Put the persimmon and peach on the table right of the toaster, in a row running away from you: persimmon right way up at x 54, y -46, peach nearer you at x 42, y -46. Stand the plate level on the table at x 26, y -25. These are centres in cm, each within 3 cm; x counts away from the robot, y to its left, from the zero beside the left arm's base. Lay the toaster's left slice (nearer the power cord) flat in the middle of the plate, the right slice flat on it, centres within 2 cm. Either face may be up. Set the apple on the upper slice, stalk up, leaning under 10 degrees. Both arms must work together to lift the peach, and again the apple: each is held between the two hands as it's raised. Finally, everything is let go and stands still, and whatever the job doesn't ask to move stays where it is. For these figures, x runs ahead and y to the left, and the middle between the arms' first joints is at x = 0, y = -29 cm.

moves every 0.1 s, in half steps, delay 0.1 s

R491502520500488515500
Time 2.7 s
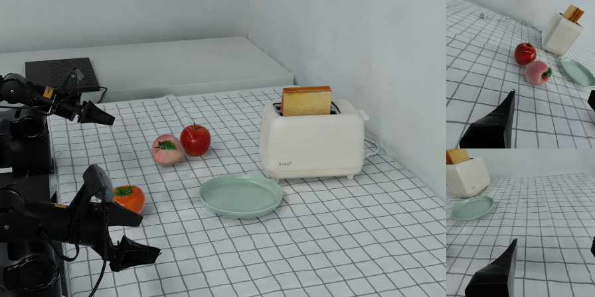C525 R470645479586539534535506406100 L432647611590541511528464411100

R483506541501476529500
R476506560498468541500
R474502566495466544500
R471502571488466544500
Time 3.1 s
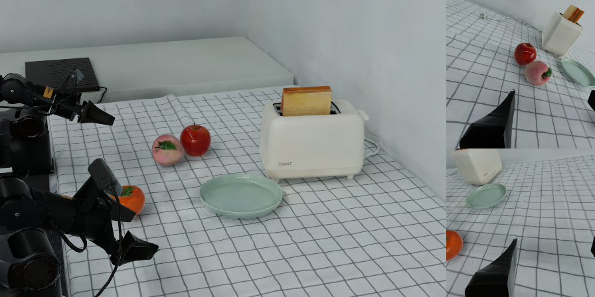C525 R467647486572553545546512412100 L432647611590541511528464411100

R467504578484466545500
R465506578481470542500
R476502562481482526500
R476504566477484525500
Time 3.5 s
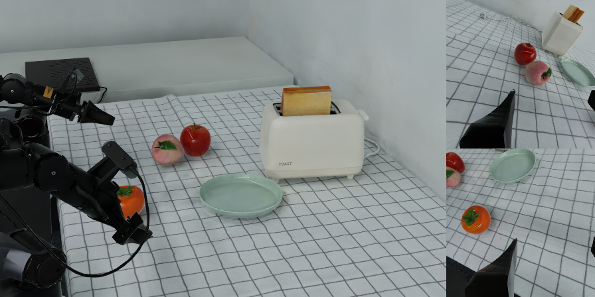C525 R460648498545573552560519422100 L432647611590541511528464411100

R471506586472486521500
R460506605468484520500
R455506614470492511500
R457508615472498503500
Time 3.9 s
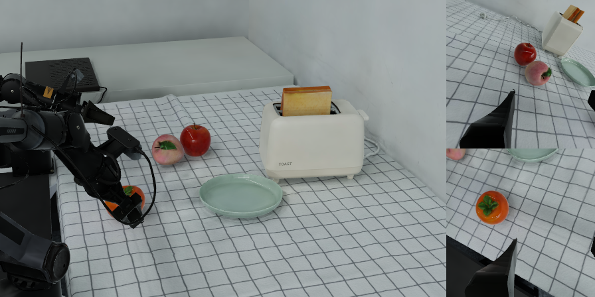C525 R453649513529586542565514426100 L432647611590541511528464411100

R459508615481508495500
R459508615487514488500
R463506608496518482500
R467504601503520482500
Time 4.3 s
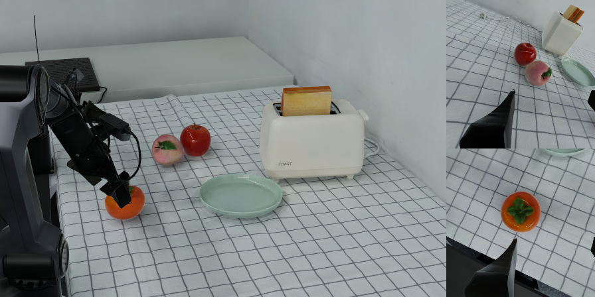C525 R445652532531590531564504423100 L432647611590541511528464411100

R484502562504516486500
R498500531502510492500
R506498508500504494500
R508498502
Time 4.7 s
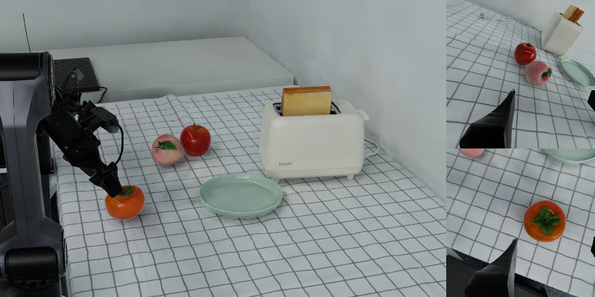C525 R442653542538587530558502419100 L432647611590541511528464411100

R506498502
R505498503
R503498503
hold
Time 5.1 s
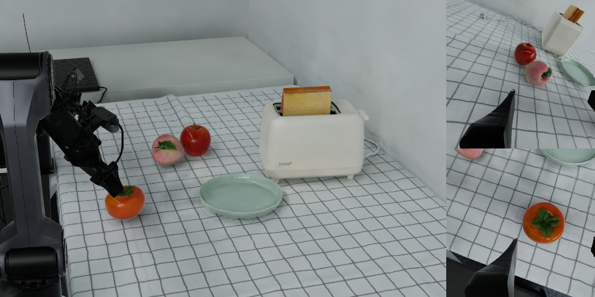C525 R442653543540587529558501419100 L432647611590541511528464411100

hold
hold
hold
R509518506
R519536513
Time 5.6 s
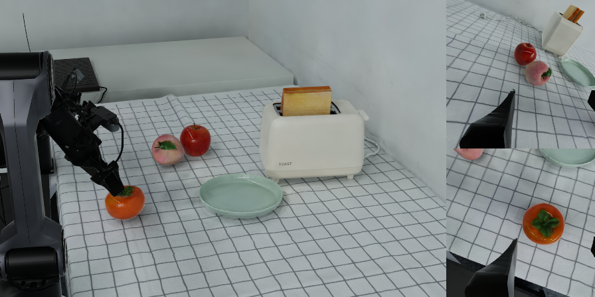C525 R442653543541587529558500419100 L432647611590541511528464411100

R526550519
R528558520
R527556515
R523552514
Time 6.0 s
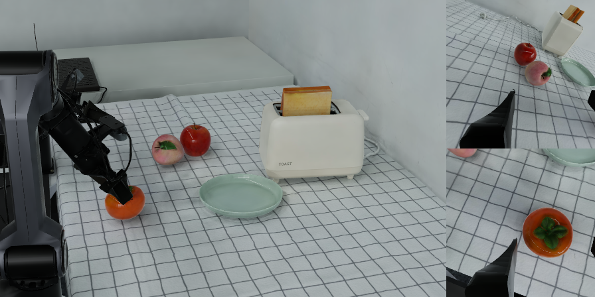C525 R446660546542586528558499418100 L432647611590541511528464411100

R520548511
R520546511
R513532505
R506520500
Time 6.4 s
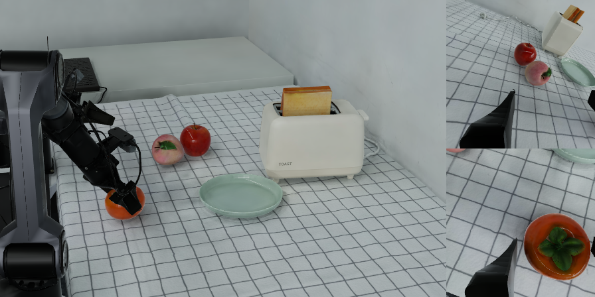C525 R450667548542586529558499419100 L432647611590541511528464411100

R501510496501500502494
R502508494499500502494
R502508494499500502488
R502508494499500502488
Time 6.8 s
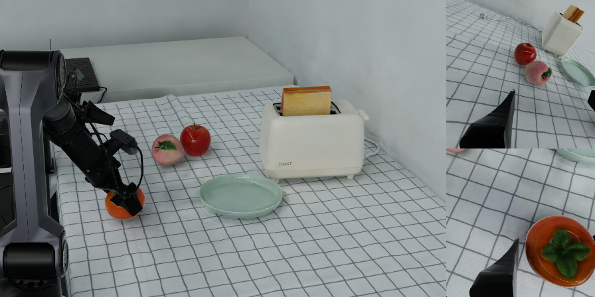C525 R450667549542586529558500419093 L432647611590541511528464411100

R502506494499500502488
R499504498499500502488
R501502498499500502488
R501502498499500502488
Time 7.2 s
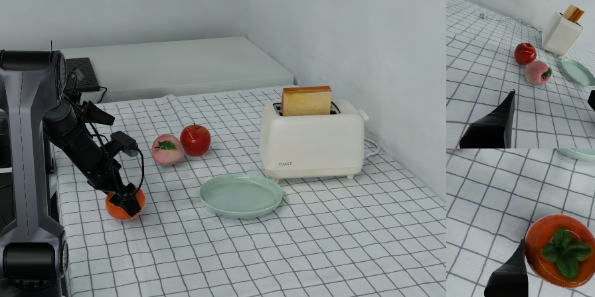C525 R450668548541586529558500419078 L432647611590541511528464411100

R501502498500500500488
R501500498500500500488
R501500498499500502494
R501502498500500500494
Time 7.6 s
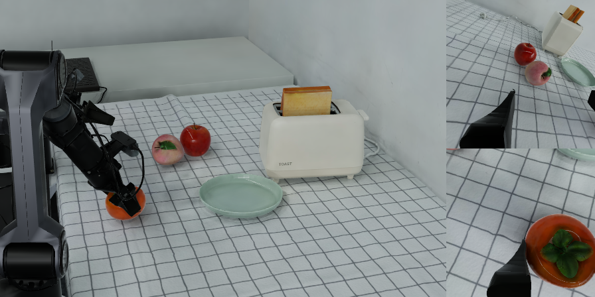C525 R450668548541586529558500419076 L432647611590541511528464411100

R501476498500500500494
R499450498500500500504
R498430499
R501414502
